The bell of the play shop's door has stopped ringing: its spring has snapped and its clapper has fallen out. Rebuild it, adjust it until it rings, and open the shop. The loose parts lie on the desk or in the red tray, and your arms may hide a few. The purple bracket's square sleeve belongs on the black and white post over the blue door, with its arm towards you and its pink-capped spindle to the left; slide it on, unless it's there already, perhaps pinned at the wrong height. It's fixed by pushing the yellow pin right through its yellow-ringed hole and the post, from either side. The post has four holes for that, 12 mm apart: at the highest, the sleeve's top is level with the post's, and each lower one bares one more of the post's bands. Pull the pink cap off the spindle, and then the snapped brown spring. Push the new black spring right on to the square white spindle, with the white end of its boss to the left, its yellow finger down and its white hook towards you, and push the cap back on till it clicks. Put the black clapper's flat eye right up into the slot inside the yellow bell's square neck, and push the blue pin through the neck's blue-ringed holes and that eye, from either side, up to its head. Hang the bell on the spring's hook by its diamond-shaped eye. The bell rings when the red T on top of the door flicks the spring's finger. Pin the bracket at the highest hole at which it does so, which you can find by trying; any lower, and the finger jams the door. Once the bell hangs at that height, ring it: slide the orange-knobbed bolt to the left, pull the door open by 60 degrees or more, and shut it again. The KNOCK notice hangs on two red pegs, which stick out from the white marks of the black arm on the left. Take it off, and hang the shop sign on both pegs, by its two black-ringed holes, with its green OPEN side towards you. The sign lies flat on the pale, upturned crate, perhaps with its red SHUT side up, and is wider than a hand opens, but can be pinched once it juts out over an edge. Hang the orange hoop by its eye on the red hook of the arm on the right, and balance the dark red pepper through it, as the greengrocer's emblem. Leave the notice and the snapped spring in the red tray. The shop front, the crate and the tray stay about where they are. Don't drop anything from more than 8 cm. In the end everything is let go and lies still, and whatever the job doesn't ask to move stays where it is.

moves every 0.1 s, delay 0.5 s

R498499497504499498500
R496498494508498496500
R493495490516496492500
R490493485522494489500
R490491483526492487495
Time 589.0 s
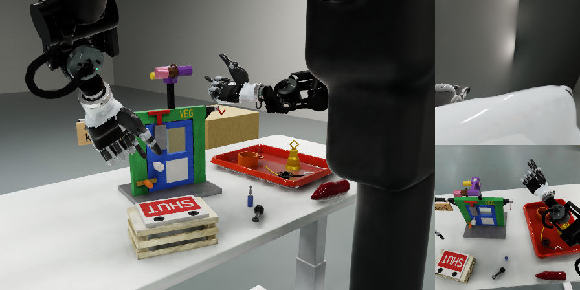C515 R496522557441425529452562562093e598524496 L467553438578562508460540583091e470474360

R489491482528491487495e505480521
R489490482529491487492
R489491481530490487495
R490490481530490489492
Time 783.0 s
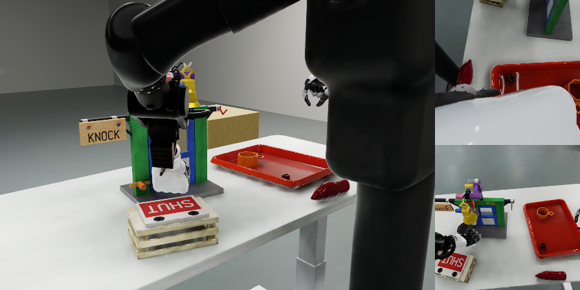C515 R567545531452577457435502576022e662479502 L465577484470500595502600500031e472504390

L500500500500500500489
hold
hold
hold
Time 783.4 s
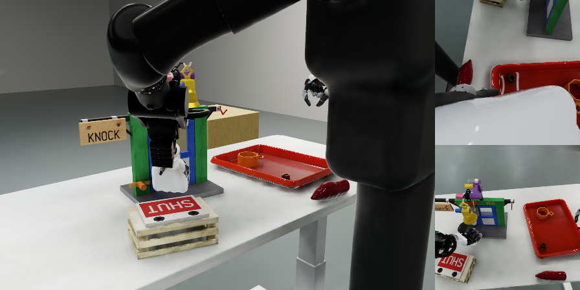C515 R567545531452577457435502576022e662479502 L464577486470500595502600500027e473504391

L501500500500500500506
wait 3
L503500498
L505502496
L507503495
L508505494
L512504492
L515504490
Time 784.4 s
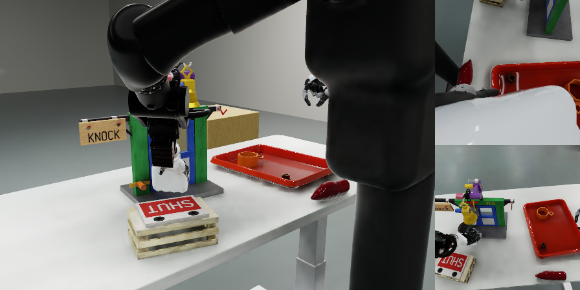C515 R567545531452577457435502576022e662479502 L465577485469500595501600500020e473504391

L517504490
L518504491
L517504492
L518503493
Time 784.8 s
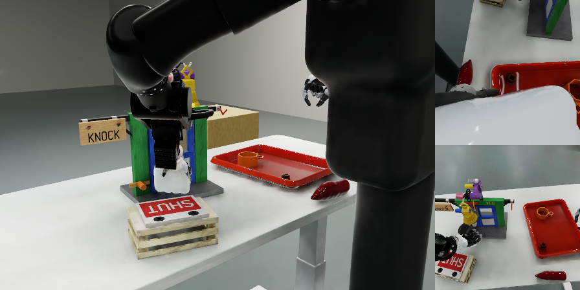C515 R567545531452577457435502576022e662479502 L466577484468499595500600501020e473504390

L520503493
L518503495
L519503496
L521502496
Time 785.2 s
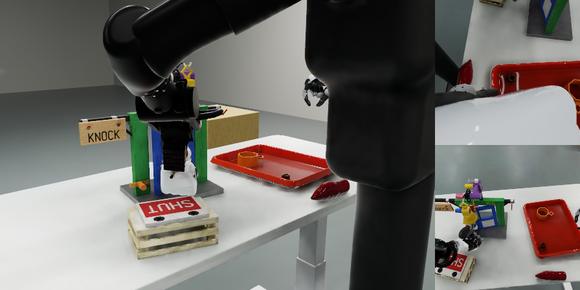C515 R567545531452577457435502576022e662479502 L470577481468499595500600501020e473505387

L520502497
L520502499
L521502499
L521502500
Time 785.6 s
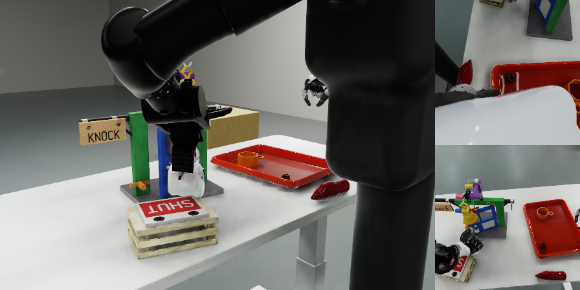C515 R567545531452577457435502576022e662479502 L474577479468499595499600501020e473506386

L520501501
L520501501
L520501501
L515501501
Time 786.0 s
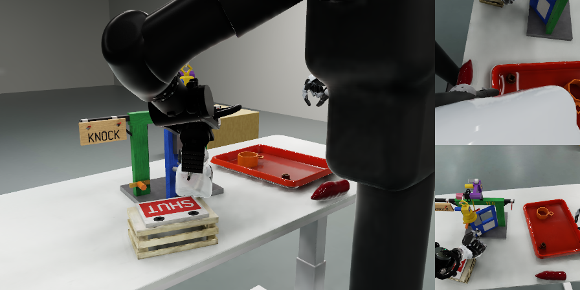C515 R567545531452577457435502576022e662479502 L479577478468500595499600500020e474507385

L514500502
L513502502
L513502503
L512501502
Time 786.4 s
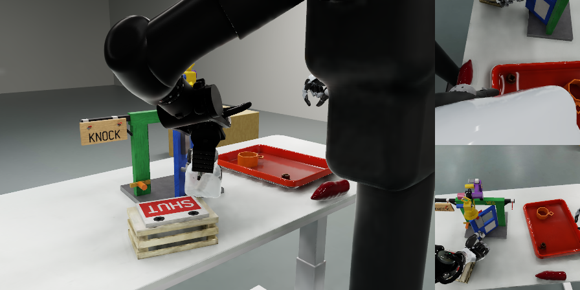C515 R567545531452577457435502576022e662479502 L484577478468500595500600500020e475508385

L510500501
L509500501
L508502501
L508504501
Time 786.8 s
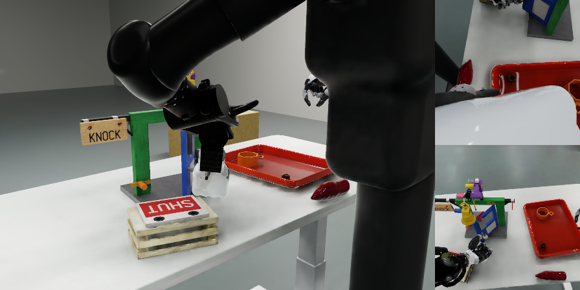C515 R567545531452577457435502576022e662479502 L488577478469500595501600500020e476509386

L507504501
L506503501
L504502500
L504502500e504505498
